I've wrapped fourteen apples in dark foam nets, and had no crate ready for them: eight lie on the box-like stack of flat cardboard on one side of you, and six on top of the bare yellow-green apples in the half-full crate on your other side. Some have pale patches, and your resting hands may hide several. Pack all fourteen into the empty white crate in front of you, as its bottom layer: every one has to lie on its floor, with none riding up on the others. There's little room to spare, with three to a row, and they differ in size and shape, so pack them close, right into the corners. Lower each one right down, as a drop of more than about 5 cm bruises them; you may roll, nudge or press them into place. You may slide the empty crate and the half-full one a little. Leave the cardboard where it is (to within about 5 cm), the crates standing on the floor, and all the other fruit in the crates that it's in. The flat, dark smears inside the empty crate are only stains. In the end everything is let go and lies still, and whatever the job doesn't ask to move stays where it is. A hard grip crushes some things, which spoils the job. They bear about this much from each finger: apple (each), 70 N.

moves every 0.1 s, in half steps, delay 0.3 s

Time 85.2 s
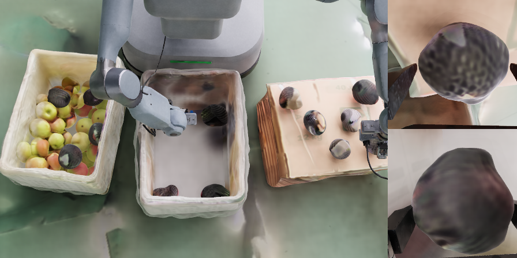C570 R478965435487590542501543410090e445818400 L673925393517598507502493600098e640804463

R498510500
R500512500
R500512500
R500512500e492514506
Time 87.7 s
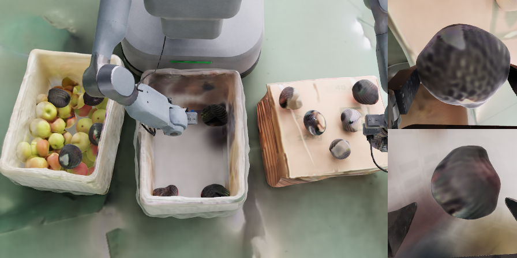C570 R479952431486590541500542409099e441807398 L671910394515599509504491599083e641800468

R490400506490496502500e520380509 L458432491500520514490
R490426506494496502500 L476460491498512508490
R490446506496498502500 L486478496500506504490
R494456504e520440513 L490480498500504504490
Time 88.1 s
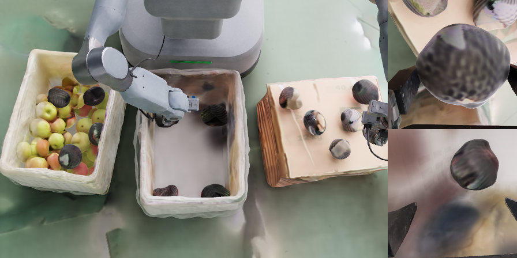C570 R479929431485593535500535406099e439785398 L659893393503600509523491597083e642797473

R496464504496500502500e530442513 L492482496500504502490
R492480500 L496488496
R494484502 L498494496
R496482502
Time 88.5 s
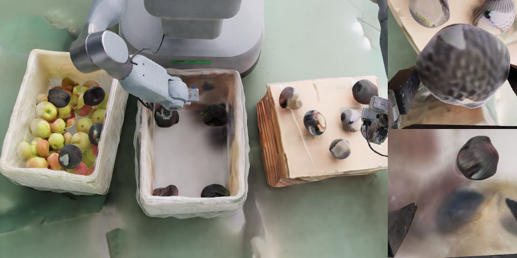C570 R478919432485594532501532405099e441772400 L656888393500600509528491596083e642797474

R496482502e518470508
R498484502e520470509
R494486500498498502500
R494488502
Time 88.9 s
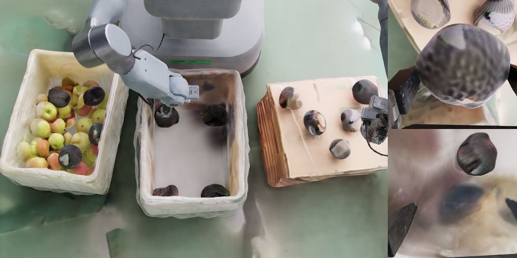C570 R477915432484594531501531405099e443766402 L655887393500600509528491596083e642797474

R496488502
R498488502
R498492502
R498496502e506490504
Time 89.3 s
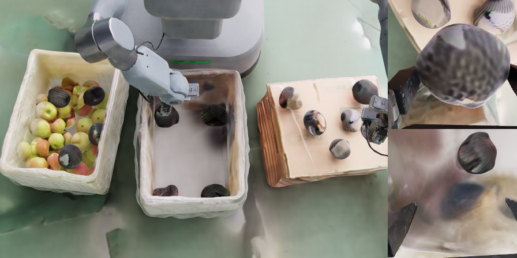C570 R477913431484594530501531405099e445763403 L656887392500600509528492596083e642797474

Re508492502
hold
hold
hold
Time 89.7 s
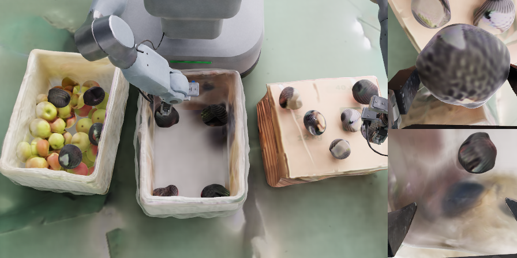C570 R477912432484594530501530405099e446761403 L656887392500600509528492596083e642797474

R496490492500498496500 L490502498496498502490
R495484480502498492500 L478504493492496502490
R491470458506496486500 L456506489484494504490
R490462442509494480500 L440510484480492503490
R491470446504496484500 L452508493486494504490
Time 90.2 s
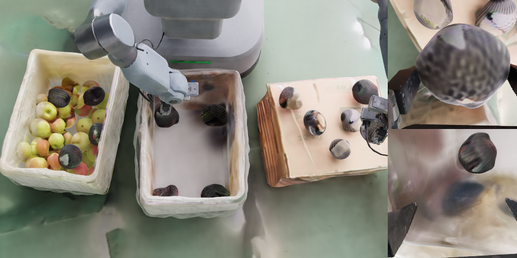C570 R477910431485594530503531405099e445759404 L654887392499600507528494596083e642797475

R481472449500498484500e437486520 L446510491486494504490
R475466451503496480500e421488526 L438510484480490505490
R470462443501500480500 L428512486478492505490
R459470449496500486500 L426512488482492508490
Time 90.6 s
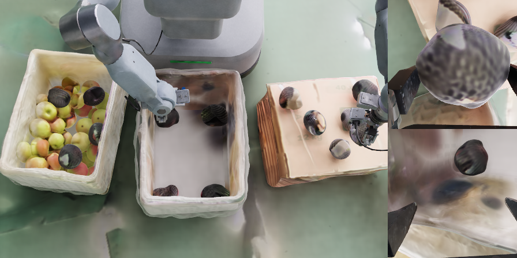C570 R475904423494594535511535407099e436754408 L645888388497600494522506597083e642796481

R447476457492502488500 L424510488486494508490
R441480464492504488500e419492542 L424508486488494506490
R435484472490506492500e415494548 L424506488492496506490
R433488480488506492500 L424504490496500506490
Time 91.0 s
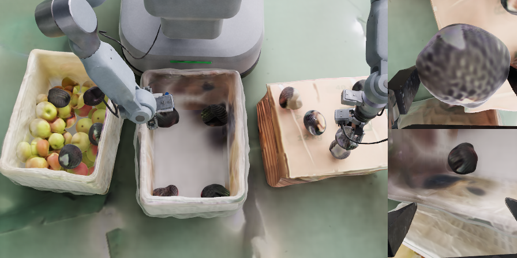C570 R467897412507594534518532407099e420751415 L630890383494597478514523596083e642794487

R432488484488506492500 L426502486
R452492489492506496500 L448502491
R452494487490504496500 L444500490502500504490
R442492482488502494500 L438498488
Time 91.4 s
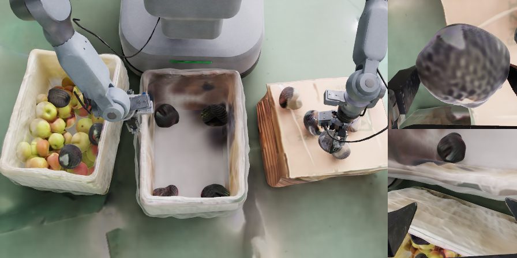C570 R455895408513595527517525405099e407749423 L618890381492596474512527596083e643795486

R428492482488506494500 L422494484502502504490
R452494487492504498500e453508545 L446496489
R454496483492500500500e461510537 L448496489504502502490
R451496477490494498500 L440496486
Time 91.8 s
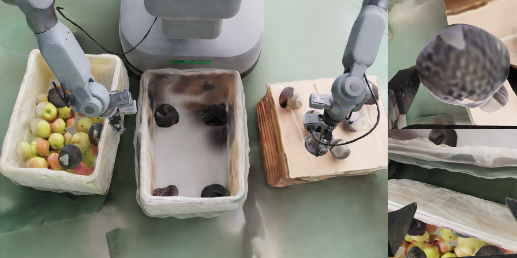C570 R444893405517597520515518403099e398748432 L606890378490596475511526596083e642796480

R437498472488494500500 L424494482502502504490
R454498483492498500500 L448496491e495522470
R459500481492492502500 L450496489504500502490e493526466
R451504475492484506500 L440498486
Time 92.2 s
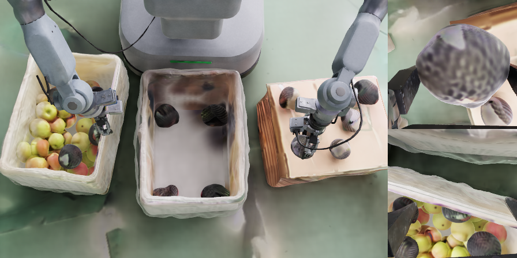C570 R433892401517597514518511402099e390749439 L594889376489597477512524596083e642798472

R443506470492482508500 L424496482504502502490
R461504479494488504500 L452498491
R461506481494488506500e490510506 L450496487502502502490
R453508477494482508500e490512504 L444496484502500502490
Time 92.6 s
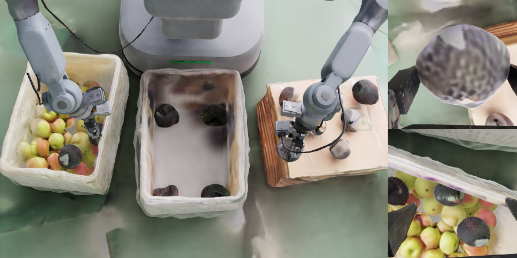C570 R424893397514598510526506404099e388749442 L582888373487597480512522597083e640802464

R449508471494480508500 L426494482502502504490
R465504477494486506500 L454496487
R463506479494486506500 L452498487504500502490
R455508479496482508500 L442498484
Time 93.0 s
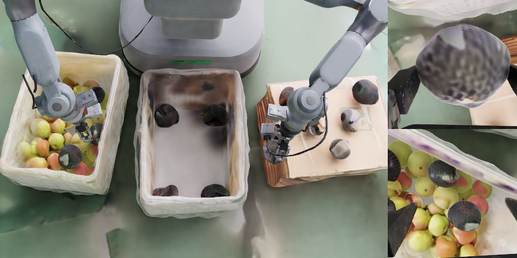C570 R415894393508599507537504407099e387750442 L570888371486597482513520597083e637805454

R445510472496480510500 L426496482504502504490
R462506481496486506500e490512502 L456498489
R468516485496488504500e486520502 L456498487
R468528483496486504500 L442496484504498502490
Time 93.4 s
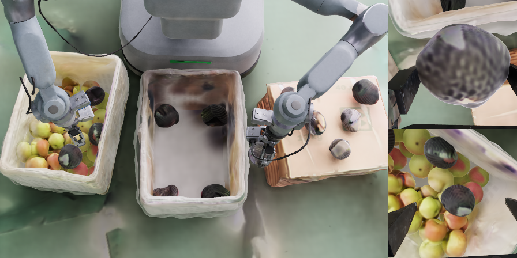C570 R407895389502600504548503412099e387751441 L558887368484597484514519597083e633807445

R464534481496484504500 L426496484
R474524487496488502500 L456498487
R482536490496490502500 L456500489504500502490
R482552492496488500500 L444500484
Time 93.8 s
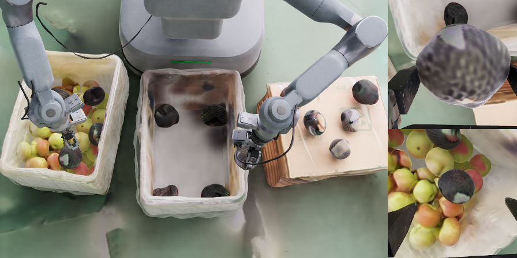C570 R399899385498600502558502418099e386754440 L546886365482597486514517598083e627809436

R480564495496488500500e486546486 L428498482504500502490e455490445
R486544496496492500500e486536494 L454498489e469482461
R492546498496494498500 L460508483
R492554492496492498500 L446518483502498502490
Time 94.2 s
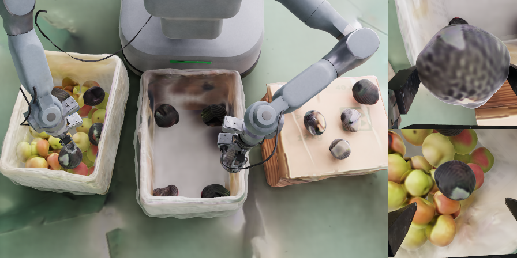C570 R395907383497600498565500424099e386759437 L534885363481597488514515598083e620810427

R488556500498492498500 L444520484
R492540498498494500500 L466536481496496498490
R494528496498496500500 L475556479494494496490e461450465
R496522496e494520498 L480558489496494496490e463470471
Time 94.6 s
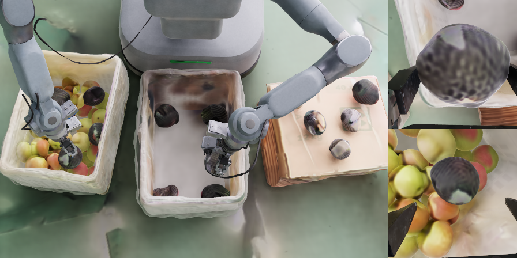C570 R393917382498600495569498428099e384766434 L522887361478597490514513598083e613804419

R498512498e494512502 L488560490494494498490
L492568488492492498490
L492580498494492498490e472512481
L496556500496496498490
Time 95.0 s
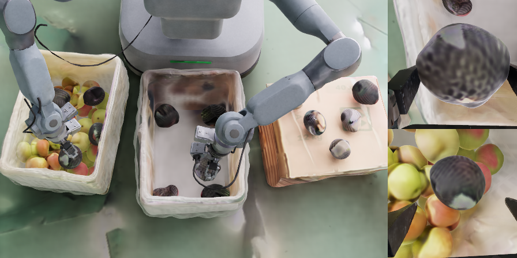C570 R392923382499600495571497430099e384770432 L515896358479597485511517598083e605796412

L498554496496494498490
L490564490492492500490
L490580496492494500490
L498558500496496498490
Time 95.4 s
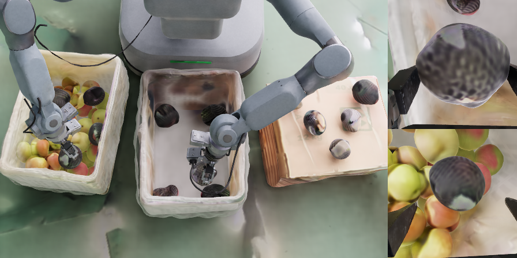C570 R392923382499600495571497430099e384771432 L513908356480596480507522597083e601799409

L496556498496494498490e476520489
L490564490492492500490e470526487
L492580496494494500490
L500558498496496498490
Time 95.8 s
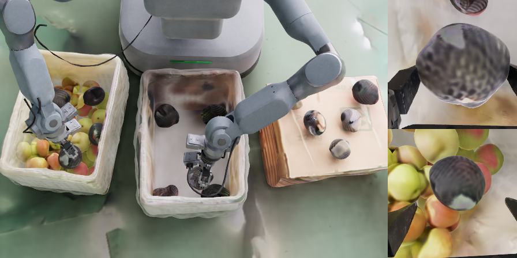C570 R392923382499600495571497430099e384771432 L510920354481594473503528596083e596806407

L496554494494494498490
L492564490492492500490e466534493
L490576498494492500490e460536493
L500556496494496498490
